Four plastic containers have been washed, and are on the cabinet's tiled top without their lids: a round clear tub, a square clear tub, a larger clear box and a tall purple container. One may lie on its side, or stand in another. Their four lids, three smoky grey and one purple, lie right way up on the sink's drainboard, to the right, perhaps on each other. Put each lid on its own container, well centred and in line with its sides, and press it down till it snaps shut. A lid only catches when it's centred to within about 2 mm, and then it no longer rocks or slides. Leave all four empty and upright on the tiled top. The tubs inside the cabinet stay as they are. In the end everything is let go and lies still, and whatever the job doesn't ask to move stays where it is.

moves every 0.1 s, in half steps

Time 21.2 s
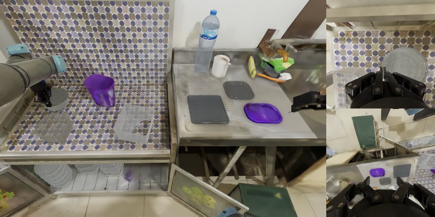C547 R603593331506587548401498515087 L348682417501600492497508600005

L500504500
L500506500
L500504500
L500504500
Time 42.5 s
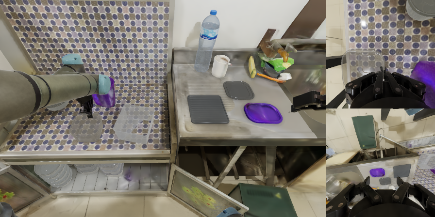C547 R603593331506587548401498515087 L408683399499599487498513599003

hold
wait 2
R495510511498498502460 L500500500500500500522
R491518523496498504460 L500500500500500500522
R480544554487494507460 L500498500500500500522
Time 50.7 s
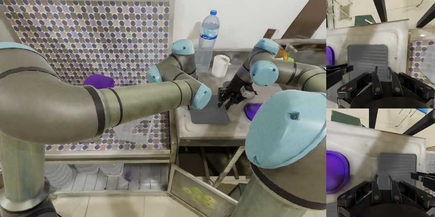C547 R574655394474597499403474498035 L539656393525597501403525497035

R494502499 L504500500
R494502499 L504500500
R494502499 L506500499
R494502497 L506500499
R492502497 L506500499
R492502497 L506500499
R492500499 L506496499
R492498499 L506494499
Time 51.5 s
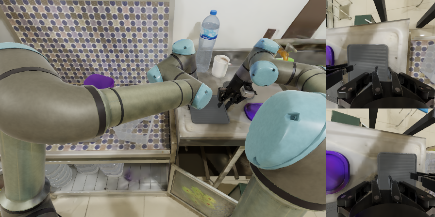C547 R574655394475597499403475498036 L539656394525597501403525497035

R492492499 L506488499
R492486499 L506482497
R492476499 L506470497
R492470499 L506462497
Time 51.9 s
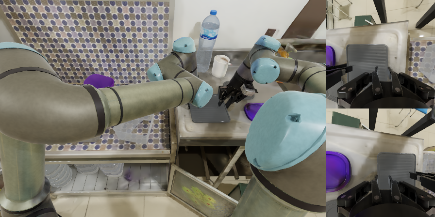C547 R574652394475597499403475498036 L539654393524597500403524497035

R492466499 L508456499
R492466499 L508456499
R492478499 L508468499
R492490499 L506480499
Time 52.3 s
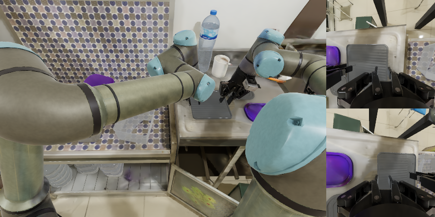C547 R574647394475597499403475498036 L539649394524597500403524497035

R492502499 L506490499
R492502499 L506492499
R492502499 L506492499
R492502499 L506492499
R492502499 L506492499
R492502499 L506492499
R492502499 L506492499
R492502499 L506492499
R492502499 L506492499
R492502499 L506492499
R478500499500502502500 L494490501502502496500
R464500502 L479490506502504496500
R427498506500508502500 L442490516502510496500
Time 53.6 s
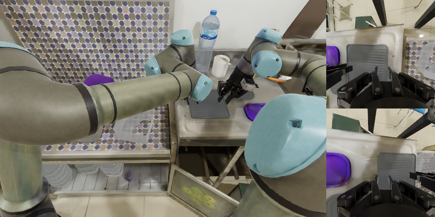C547 R571646394475597500403475500036 L536648394525597501403525498035

R400500509500512502500 L417488523500514498500
R374498510500516502500 L392488528500518498500
R370498509500518502500 L388488529500518498500
R372496510500516502500 L390488528500518498500
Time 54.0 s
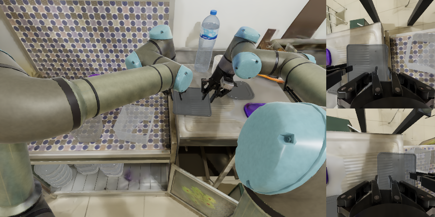C547 R551645396475597502404475509036 L517647400525597498403525508035

R378498510500516502500 L396488526500518498500
R398498509500512502500 L417488521500514498500
R414500508500510502500 L434490517500512498500
R443500506500506502500 L461492510498508498500
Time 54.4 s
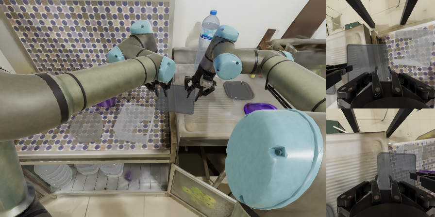C547 R535645398476597504405475517036 L501647404524597496404525516035

R457502505 L475494505498506498500
R478502501 L496492502
R486504500 L502496498
R492502499 L508496497
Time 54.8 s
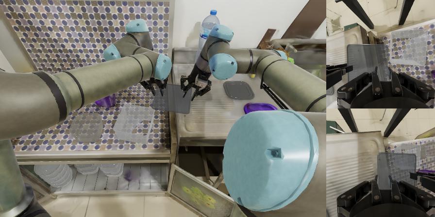C547 R532644398476597505405475518036 L498646405524597495405525517035

R492502499 L508496497
R492502499 L508496497
R492502499 L508496497
R492502499 L508496497
R492502499 L508496497
R478508496 L494502495
R465514492 L479508492
R428526482 L442518481
R402534475 L415522472
R375534466498500504500 L387520465
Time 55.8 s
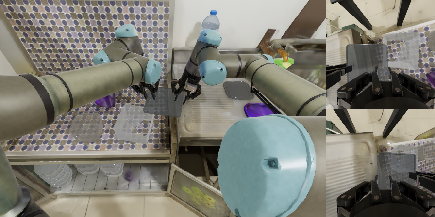C547 R520648395475597505405475518036 L486650402524597495405525517035

R369528465 L381514464
R367530465 L379516464
R371536465 L383526465
R391558469 L403546469500500500500
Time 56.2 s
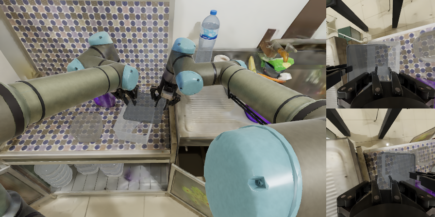C547 R498653389475597504405474519036 L463655396524597495405525517035

R406572473 L418562475
R434574482498498502500 L446564482
R447564486 L461556488
R473544493 L485536492
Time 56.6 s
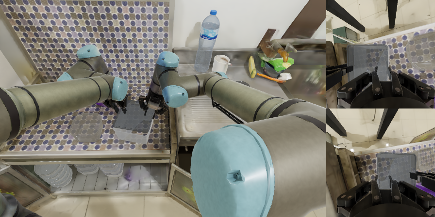C547 R487665387474597504405474518036 L452666393524597495404524517035

R483530494 L496524496
R492512497 L506508499
R492508497 L506504499
R492504497 L506500499
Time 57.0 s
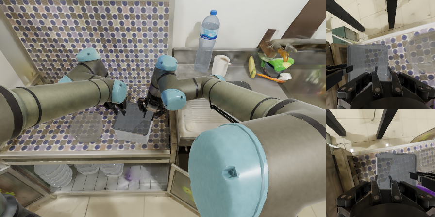C547 R486667386474597503405474518036 L452668392524597495404524517035

R492504497 L506500499
R492504497 L506500499
R494504497 L506498499
R494504497 L506498497
R494504497 L506498497
R494506497 L506500497
R494508495 L506502497
R494512495 L506506497
R494514495 L506508497
R494514497 L506510499
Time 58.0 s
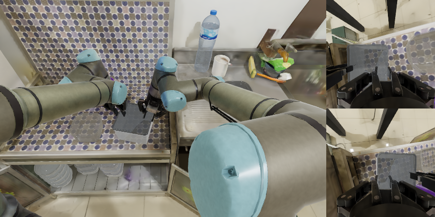C547 R486668386474597504405474518036 L452669392524597495404524517035

R494514497 L506510499
R494514497 L506510499
R494514497 L506508497
R494514497 L506510497
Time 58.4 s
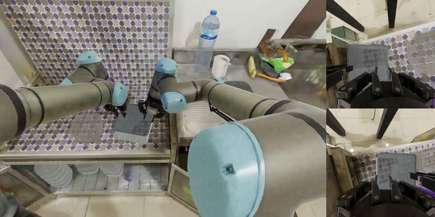C547 R486670386474597504405474518036 L452671392524597495404524517035

R494516497 L506510497
R494516497 L506510499
R494514497 L506508499
R494510497 L506506499
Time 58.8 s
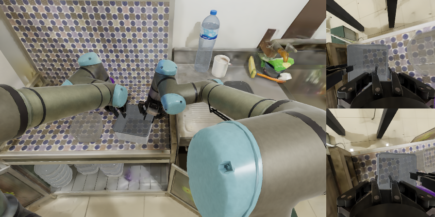C547 R486671386474597504405474518036 L452672392524597496404524517035

R494510497 L506506497
R494508497 L506504497
R494508497 L506502497
R494508497 L506502497
R494508497 L506502497
R494508497 L506502497
R494506497 L506502497
R494506497 L506502497
R494506497 L506502497
R496504496 L502500496
R500502496 L500498498
R511486493 L490482499
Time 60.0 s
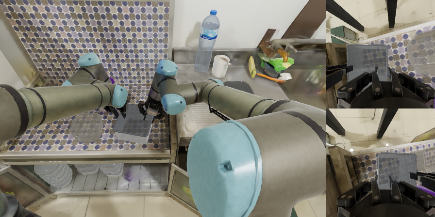C547 R486671386474597504405474518035 L452673392524597495405525517035

R519470492 L484468502
R537440494 L486442502
R545422495 L498426504
R581416499500498502500 L544430501500498500500
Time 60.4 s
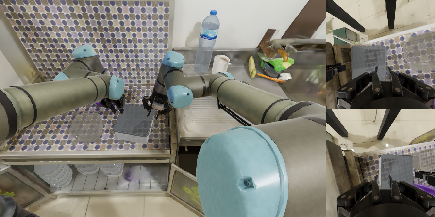C547 R493661385474596503405474518035 L450663393524597495405525517035

R607424500500496502500 L583446499
R637438502500494500500 L625468494500496500500
R643446498 L637474496
R651460499500496500500 L650480495500496498500
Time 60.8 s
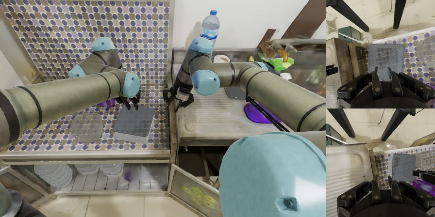C547 R517649385474596503405474515035 L472657392524597495404525515035

R653470499500496500500 L650484495500496498500
R655486500500494500500 L648484495500494498500
R657496500 L648484495
R659504498500494500500 L648484495500496500500
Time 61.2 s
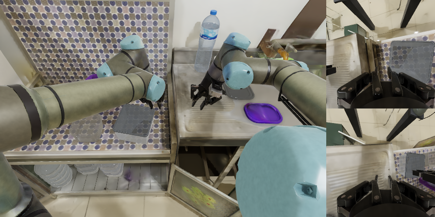C547 R545646385474596502404474512035 L498654391525597496404526512035

R659504498 L650486495500496500500
R659502498500494500500 L650486495
R659502500500496500500 L648486495498496500500
R659502502500494500500 L648484493498496500500
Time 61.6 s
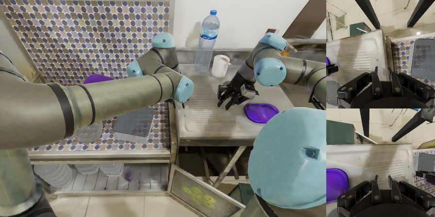C547 R573646385474596502404474509035 L525651390525597496404526510035

R659504502 L648484495500494500500
R659504502500494500500 L648484495
R659502500 L648486495500494500500
R659500500500494500500 L648486493
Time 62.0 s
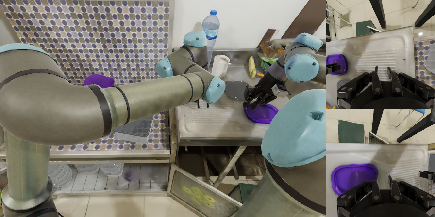C547 R602645386474596501404474506035 L552648389526597497404526507035

R659496500500496502500 L648488493498494500500
R651494501500494502500 L648486493
R643492500 L650486495500496500500
R617494499500496500500 L642488494500496500500
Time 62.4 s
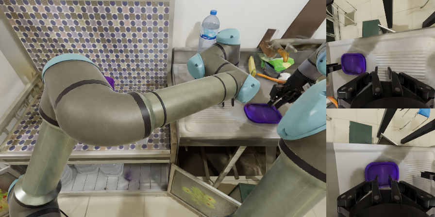C547 R629643386473596500404473503035 L579645388526597497404526504035

R597496499 L633490495
R563500499 L607492494500496500500
R544500501498498500500 L591492496
R518502500 L557496496
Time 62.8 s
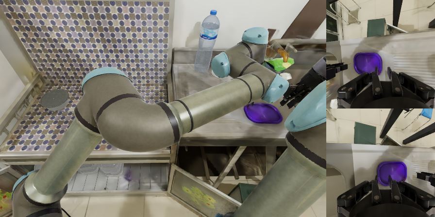C547 R640642386473596500404473502035 L598643388526596498404526502035

R508502501 L540496499
R500504498 L514500498
R500504500 L508500499
R500504500
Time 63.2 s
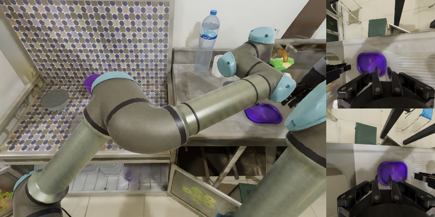C547 R640643386474596499404474502035 L602643387526597498404526502035

R500504500
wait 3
R498524502 L504524502500498500500
R494544503502500498500 L507546505
R494560503 L509564507
R494558501 L507564505502498500500
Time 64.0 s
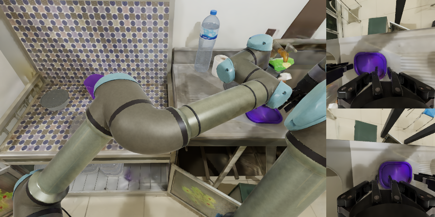C547 R640651386474597500403474502035 L603650388526596499404526501035

R498540502 L502548502
R496528502 L500532500
R498510502 L500510500
R498504500
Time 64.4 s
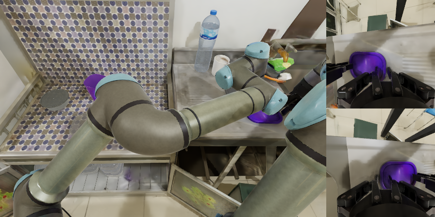C547 R639655386474597500403474502035 L603656388526597500403526501035

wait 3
L500502500
R500502502
L500504500
R500504500 L500504500
R500504500 L500506500
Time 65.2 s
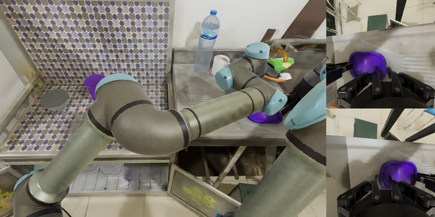C547 R639655386474597500403474502035 L603656389526597500403526501035

R500506500 L500506500
R500504500 L500504500
R500504500 L500504500
R500506500 L500504500
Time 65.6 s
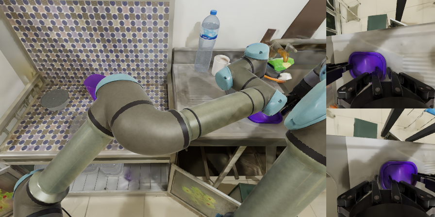C547 R640656386474597501403474502035 L603657389526597500403526501035

R500500500 L500500500
hold
R500498500
hold
hold
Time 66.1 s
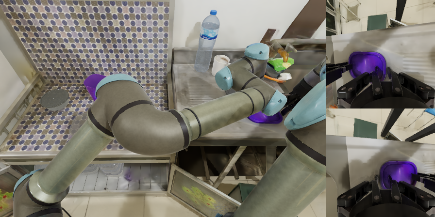C547 R640656386474597500403474502035 L603657389526597500403526501035

hold
L500500500
L500502500
hold
L500504500
L500506500
L500506500
L500500500
hold
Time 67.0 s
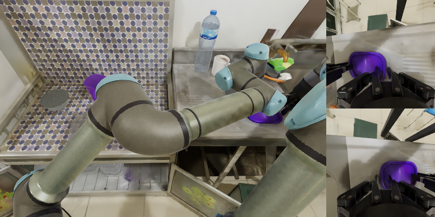C547 R640656386474597500403474502035 L603657389526596500404526501035

hold
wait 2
R496500500 L504500500
R492500499 L508500501
R488500499 L512500499
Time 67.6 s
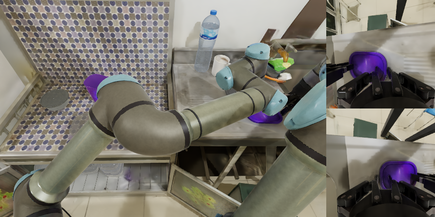C547 R639656386474597500403474502035 L604657389526597499403526501035

R488498499 L512500499
R492498501 L508500499
R494498501 L504500498
R492498501 L504498498
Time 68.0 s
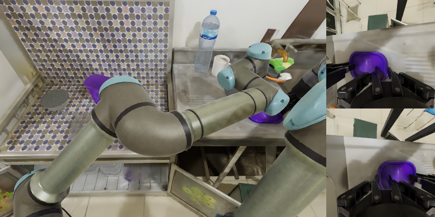C547 R638656386475597500403475502035 L605657389526597500403526501035

R492498499 L504498496
R492498499 L506498497
R492498499 L506498497
R492500501 L506498497
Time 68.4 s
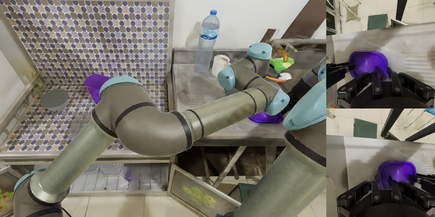C547 R638656386475597500403475502036 L605657389526597500403526501035

R492500499 L506498497
R492496499 L504496496
R492494499 L504494496
R492488499 L504486496
R492482501 L504480496
R492472501 L506468497
